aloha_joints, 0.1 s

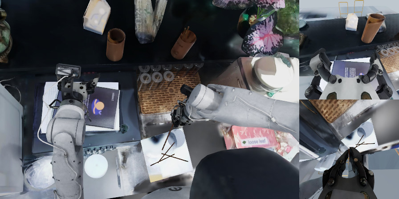R joints 52 -69 -59 -107 114 41 13, 376 -128 183, 1 13 -99, -48 -87 -12, 3. L joints 72 -84 -92 -116 76 -5 -52, 561 236 295, 95 -16 -27, -16 -99 2, 120. Camera 163 188 1072, 33 -23 -92, -13 -97 20
[1.253, -1.462, -1.607, -2.033, 1.323, -0.095, -0.916, 1.00, 0.900, -1.208, -1.036, -1.874, 1.991, 0.718, 0.228, 0.02]

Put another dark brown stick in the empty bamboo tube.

[1.253, -1.462, -1.607, -2.033, 1.323, -0.095, -0.916, 1.00, 1.013, -1.232, -0.973, -1.868, 1.899, 0.721, 0.272, 0.00]
